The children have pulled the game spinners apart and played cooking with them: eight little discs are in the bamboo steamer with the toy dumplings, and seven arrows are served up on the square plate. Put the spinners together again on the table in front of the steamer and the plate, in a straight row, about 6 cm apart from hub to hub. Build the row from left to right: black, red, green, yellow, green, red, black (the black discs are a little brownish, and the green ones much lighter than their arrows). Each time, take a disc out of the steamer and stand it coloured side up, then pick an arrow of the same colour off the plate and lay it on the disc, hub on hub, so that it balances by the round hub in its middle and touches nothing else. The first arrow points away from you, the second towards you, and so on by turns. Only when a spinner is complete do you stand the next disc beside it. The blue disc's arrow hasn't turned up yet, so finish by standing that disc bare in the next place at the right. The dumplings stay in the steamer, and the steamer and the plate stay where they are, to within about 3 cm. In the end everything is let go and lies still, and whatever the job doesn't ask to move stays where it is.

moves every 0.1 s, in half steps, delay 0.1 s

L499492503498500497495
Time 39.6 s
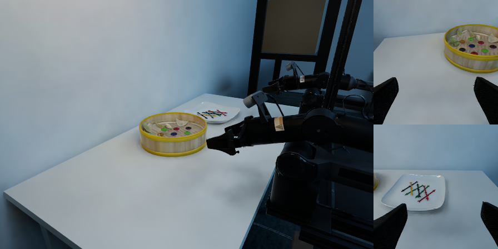C522 R593560509418525551552496585100 L521563381420535549555508583099

L500486504495502491495
L494462517487504478492
L488440530482506464492
L469428553474508455492
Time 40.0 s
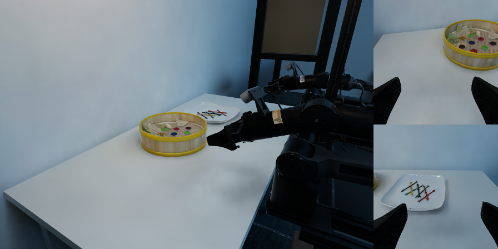C522 R593560509418525551552496585100 L520559382425547547556508582089

L455432570470510448492
L436456588468510445492
L425476597463510445492
L416510609462510446492
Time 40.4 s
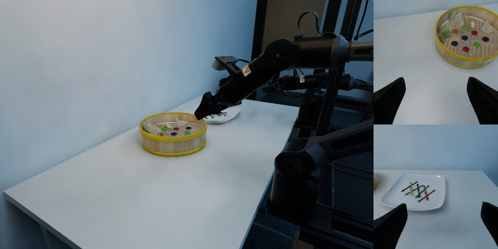C522 R593560509418525551552496585100 L510549395446575539563505578077

L415534619462510446492
L418570622462510446492
L425598621460508447492
L441614609463508452492
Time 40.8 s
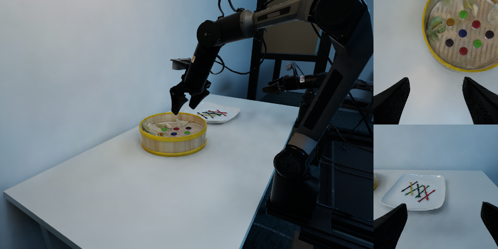C522 R593560509418525551552496585100 L496557412471593523568503573067

L456622595466506457492
L474610571473504465492
L486596555478502474492
L495564535485502483492
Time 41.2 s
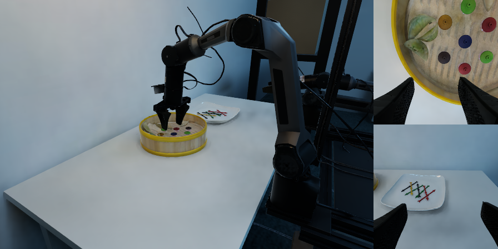C522 R593560509418525551552496585100 L487579428495600504571501570054

L501540525491500489492
L505518513496500493492
L505506509498500497492
L506502506499500498492
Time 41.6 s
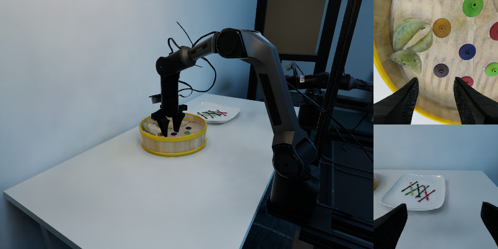C522 R593560509418525551552496585100 L487583430499600500572500570042

L506502506501500497492
L506502506501500497495
L506502506
L506502506
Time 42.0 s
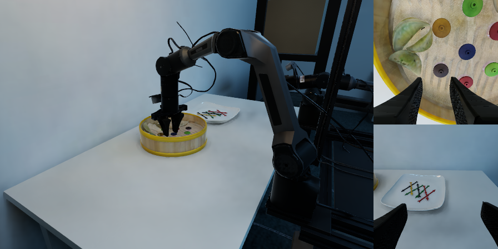C522 R593560509418525551552496585100 L487583430499600500572500570035

L503502505
hold
hold
hold
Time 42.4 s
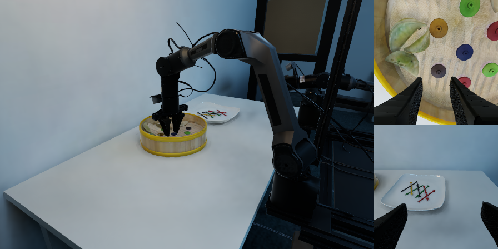C522 R593560509418525551552496585100 L487584431500600500572500569035

hold
L499512503
L500526507
L499540510
L499548510
L500540504
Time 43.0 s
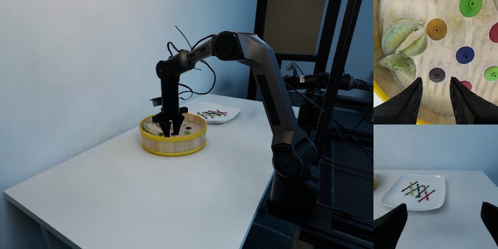C522 R593560509418525551552496585100 L487587431501600500572499569035

L501530502
L500518500
L500510500
L501508497
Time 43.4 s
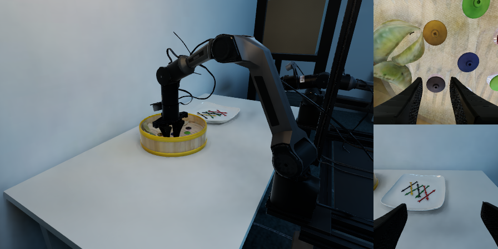C522 R593560509418525551552496585100 L487591432501600500572499569035

L501506497
L501506497
L501506497
L502506499
L500502500
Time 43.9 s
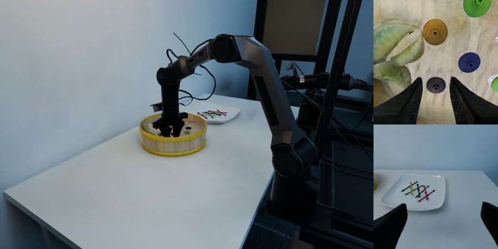C522 R593560509418525551552496585100 L487592432501600500572499569035

hold
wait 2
R497494499497500495495 L500500500500500500495
R496486500497498490495 L500500500500500500495
R480464502489494474492 L500500500500500500492
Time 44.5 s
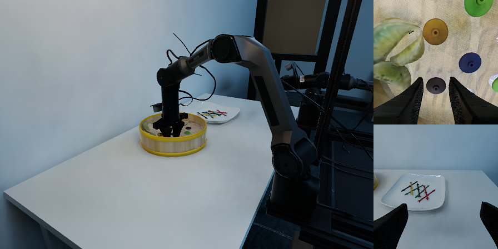C522 R593560509418526551552496585097 L487592432501600500572499570031

R468446505483490459492 L500500500500500500492
R438440517479486445492 L500482500500500500492
R416446526477484437492 L500466500500500500492
R388474535475482434492 L507438496500498500492
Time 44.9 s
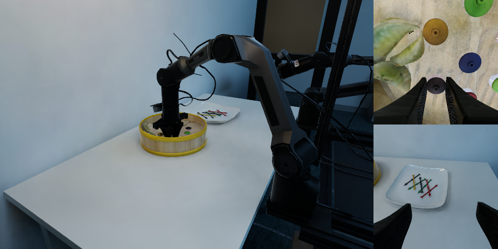C522 R587551511425549544547493588086 L487592432501600500572499570023

R373496537474480432492 L514414492500498500495
R360534538474480432492 L552416470501498502495
R353562537474478432492 L591428449501498502506
R353602530474478432492 L632468425
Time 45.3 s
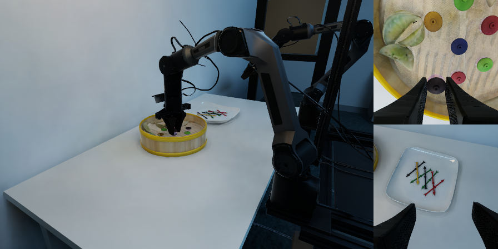C522 R565550518446580527534491594075 L492581429501600500571499571023

R358632523474476432492 L655500412
R382646511477478437492 L658536410501502502500
R404654503478478443492 L656560411501506502500
R436638493482482453492 L629574427502510503500
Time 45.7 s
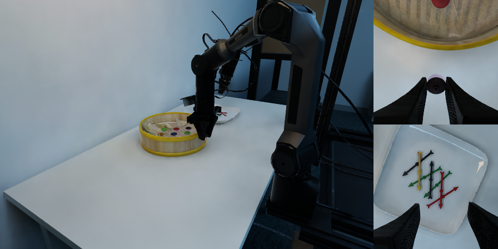C522 R539576523482598508518495598062 L522584412502600498572500570023

R456618491485486462492 L604578444504512502500
R476578491490490476492 L562568471504508502500
R488546491494494485492 L531556489506504503500
R496520493495496491492 L508536502506502503500
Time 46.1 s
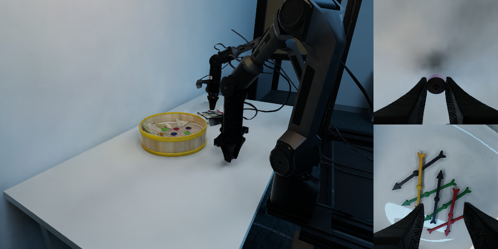C522 R533591522497600502513498599052 L536595404502600498575500566023

R500508496497498495492 L501526502
R502504496498498497492 L500514500
R502504496498498497492 L502508499
R502504496496498498492 L501506497
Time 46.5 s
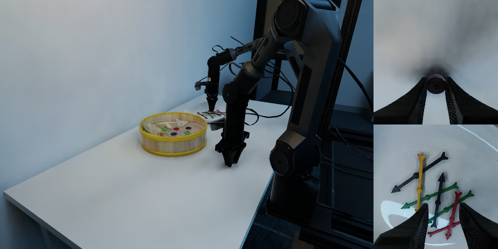C522 R532592522498600502512498599040 L536598404500600500575499566023

R502504496496498498492 L502504496
R502504496499498498492 L502504496
R501502497499500498492 L502504496
R502500499500500500492 L501502497
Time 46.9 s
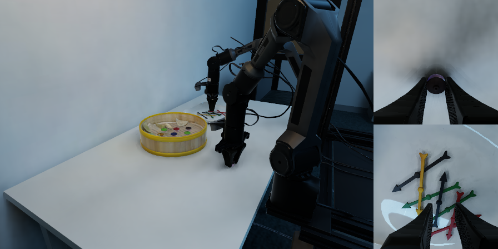C522 R533592521499600501511499599027 L536599404500600500575500566023

R502500499500500500494
hold
hold
hold
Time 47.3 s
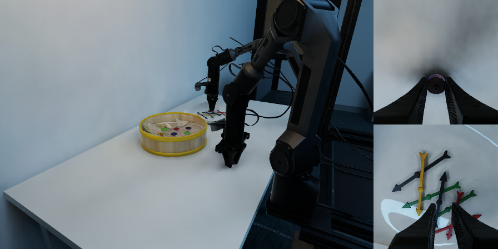C522 R533592521499600501511499599022 L536599404501600500575500566023

R502508496 L500500500497500499514
R503514494 L500500500497498499511
R502520492 L500500500500498500506
R497522495
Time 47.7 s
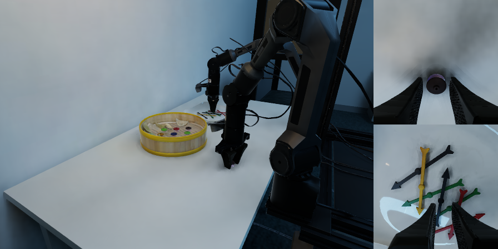C522 R534594520501600500511500599022 L537599404501600499576500566034

R495518499
R496516500
R496510500
R497508502
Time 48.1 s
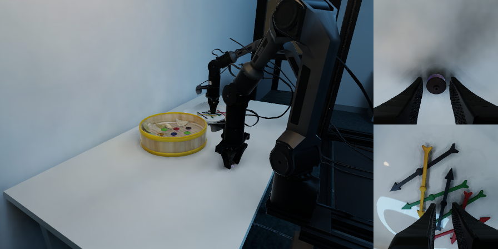C522 R534596520500600500510500599022 L537599404501600499575500566034

R497506502
R497506502
R497504502
R497504502
R497504502
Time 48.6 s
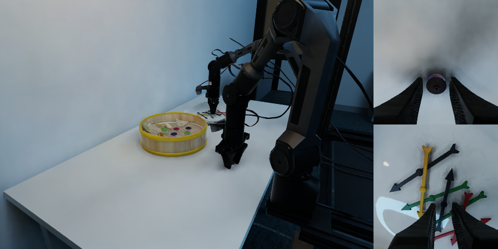C522 R534596520500600500510500599022 L537599404501600499575500566034

hold
hold
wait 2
R500500500500500500495 L500484500
R500500500500500500495 L500468500
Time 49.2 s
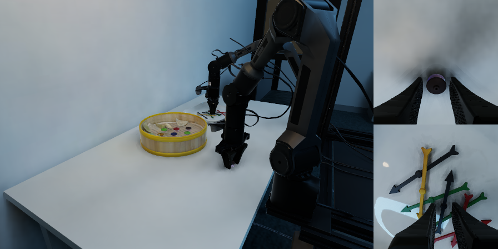C522 R534597520500600500511500599021 L537599404501600500575500566034

R500500500500500500492 L496436505
R500500500500500500492 L491412508
R500482500500500500494 L464406526497504499500
R500466500 L441412542497506499500
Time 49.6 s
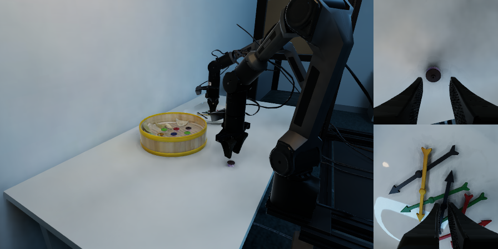C522 R534597520500600500511500599010 L536588406501600501575499566034

R505448485500500500495 L408432565498512501500
R510430473500500500495 L390454581496518500500
R526438429498504501495 L379480590494524501500
R542456390497506502495 L375494592496528500500
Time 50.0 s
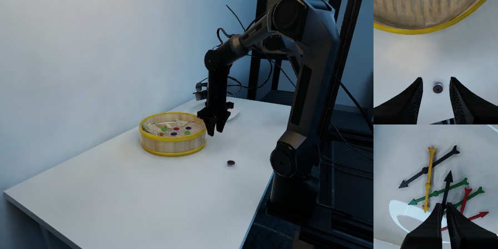C522 R534590516499600501511499599008 L519576422500600502580498560034

R554478350494508501495 L389510579496526500500
R554488332493508504506 L400522567496524500500
R542490322492508507500 L430538543496518500500
R535490322491508508500 L451550527495514499500
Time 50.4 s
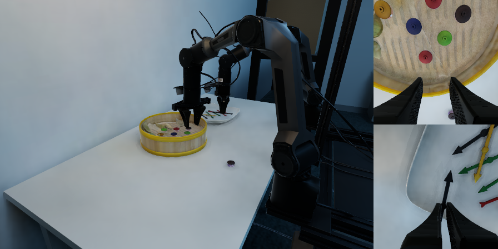C522 R543588493500600498514501599008 L504578434500600502586499551034

R523488322491510508500 L473544509495508499500
R516488321492510507500 L482534501
R502488321492512507500 L487520498
R492488319491514505500 L487510498
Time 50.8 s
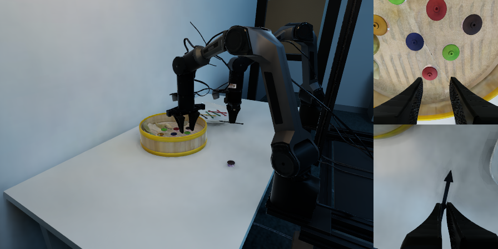C522 R548587459497600495517505598008 L501584437502600499588499547034

R476488320490516506500 L489508497
R471492320490516503500 L491508496
R465494326491518501500 L491508496
R465494333492520498500 L491508496
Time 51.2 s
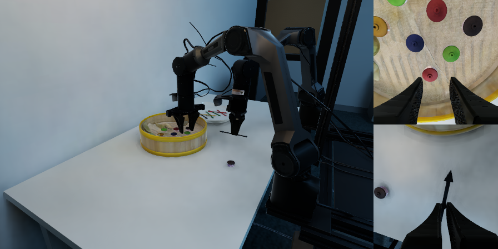C522 R543587432492599490523511597008 L500584437502600500588499547034

R469506363494518497500 L491508496
R475516390496516498500 L494506497
R486520432500512496500 L496502498
R494516466501508497500
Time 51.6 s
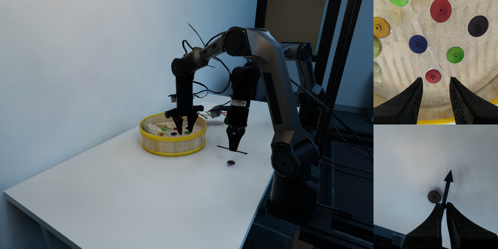C522 R537590406491599487533515593008 L499585436501600499588499547034

R499506491
hold
R500494500
R500492500
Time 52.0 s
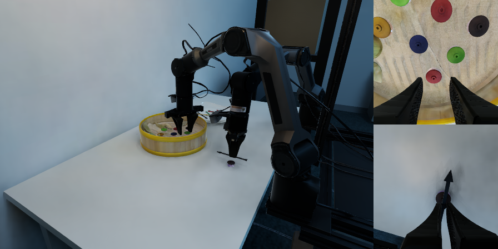C522 R537592405491599487535515593008 L499585436501600499588499547034

R499492503
R499494503
R502496503
hold
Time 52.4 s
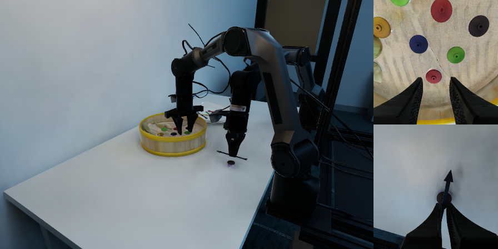C522 R537591405491599487535515593008 L499585436501600499588499547034

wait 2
R499506498 L499510498
R500514496 L498522497
R500522496 L497534495
R500528496 L498542492
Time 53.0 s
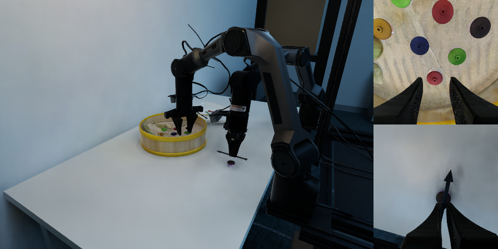C522 R537592405492599488535514593008 L498587436501600500588500547034

R501526497 L501534495
R500522496 L502526496
R498514497 L503514498
R497510495 L503510498
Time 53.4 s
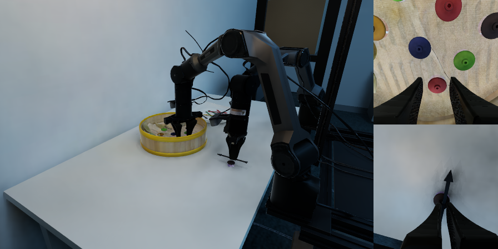C522 R537594405493599488535514593008 L498591436500600500588500547034

R498508497 L503506498
R498508497 L503506498
R498508497 L505506497
R498506497 L505506497
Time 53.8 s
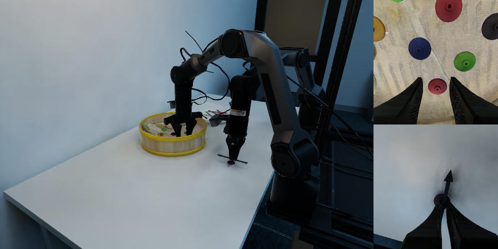C522 R537595405492599488535514593008 L498591436500600500589500547034

R499504498 L503506498
L502504499
hold
hold
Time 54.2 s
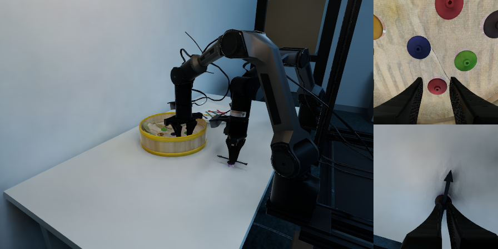C522 R537595405492599488535514593008 L498592435501600499589500547034

hold
R500500500499500498514 L500500500502500499495
R500500500499500498513 L500500500502500499495
R500500500500500500508 L500500500500500500492
L501498502500500500492
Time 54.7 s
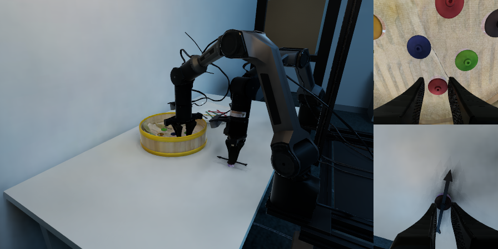C522 R537595405492599488535514593020 L498592435501600499589500546027

L501498502500500500492
hold
hold
hold
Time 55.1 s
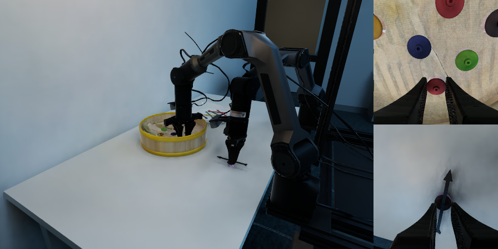C522 R537595405492599488535514593020 L498592435501600499589500546023

R500482500
R500468500 L501498502500500500507
R505454516502498499500
R512444532
R530454580503492498500
R545472624506486499500
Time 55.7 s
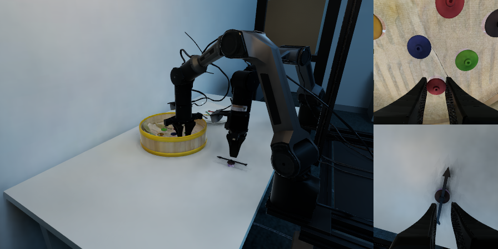C522 R538590407492599488534514593020 L498592435501600499589500546023

R553490666506486499500 L499482503
R548496678504486500500 L498464501
R542496684503488501500 L506440499
R535494683504490502500 L515418494
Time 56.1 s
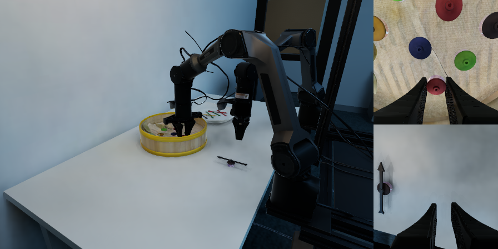C522 R548588434496600493528508596020 L498590435501600499589500546023

R524494683504492502500 L551422480503494501500
R515494684504494500500 L584434465503490501500
R502494686504496500500 L630472449500488500500
R494494689504498500500 L656502439499490498500
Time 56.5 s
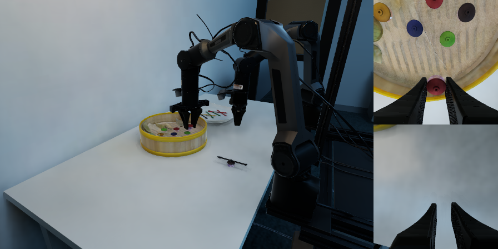C522 R552588466498600495526505596020 L507578432501600500587499549023

R484494690506500499500 L661538438500494500500
R478494691505500497500 L656562441
R467500686507498496500 L626578454503500501500
R466508680506496494500 L602582464503502501500
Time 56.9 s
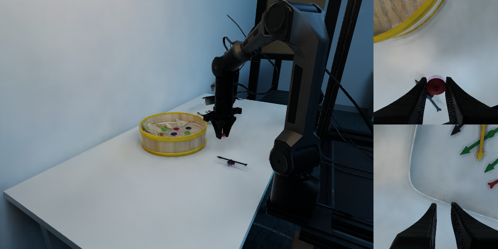C522 R547587497496600497529504596020 L534585421502600497587500550023

R473522643506496494500 L561572481
R481534611503496494500 L533560492
R492534562501496495500 L512542497
R499526531500496496500 L505532497
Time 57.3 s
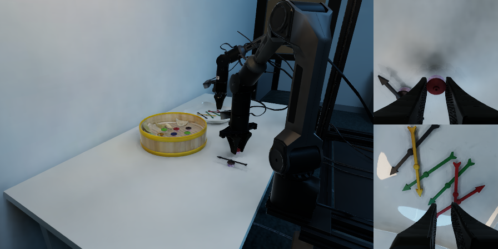C522 R542591520498600500529501596020 L543595418501600499587500549023

R503514512 L504518495
R501504509 L506512494
R500500507 L506508494
R500500507 L505508493
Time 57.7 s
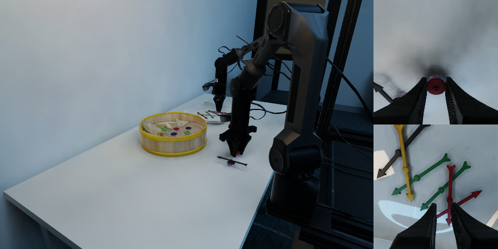C522 R542593522500600499528501596020 L543598418500600500587500549023

R501500506 L505508493
R501500506 L505508493
R502500503 L504506495
L502504496
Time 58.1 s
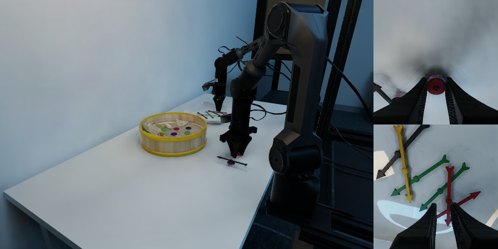C522 R542594523499600500527501596020 L544598417501600499587500549023

hold
hold
hold
hold
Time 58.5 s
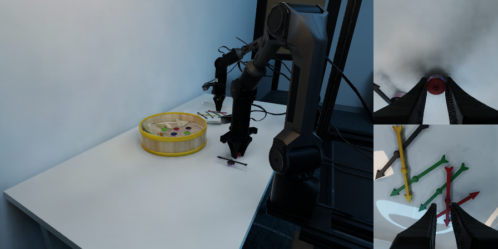C522 R542593523499600500527500596020 L544599417501600499587500549023

R500496500 L500500500500500500514
R500494500 L500498500501502502512
R501494502500508500500 L500500500500500500506
R503494501500516500500
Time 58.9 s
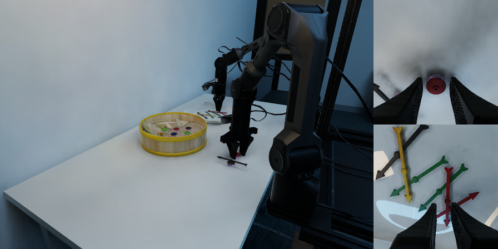C522 R542593523499600500527500596020 L544599417501600499587500549034

R507496500500546500500
R510496501500574500500
R512496500497598499500
R514494501498610501500
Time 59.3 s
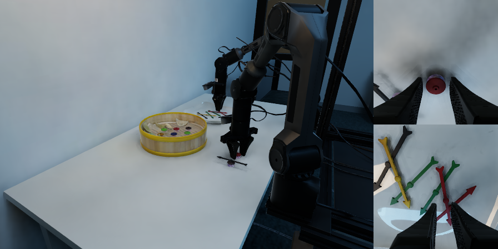C522 R542594523500600500551500586020 L544599417501600499587500549034

R514492501498604501500
R513494499498594501500
R509494499499566503500
R508494498499544503500
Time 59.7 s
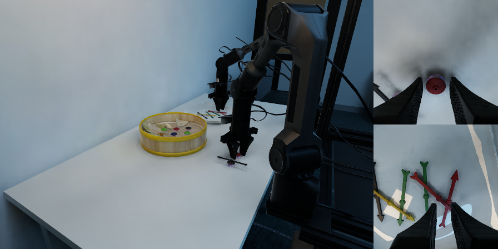C522 R544594524500600500588500547020 L544599417501600499587500549034

R505492497499522503500
R502492499499512503500
R501492497501506502500
R501492497
